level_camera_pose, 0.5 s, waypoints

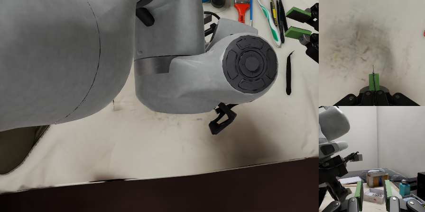R 257 595 421, -95 -28 16, 17 0 99, 35. L 106 718 359, -3 92 39, 88 -17 45, 0. Camera 841, 2 92 39, 100 -2 0
R564649355405472516517500599035 L526680340497592539588483545000

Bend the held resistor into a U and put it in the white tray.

R564649355405472516516500599035 L535665347516589543595474520000
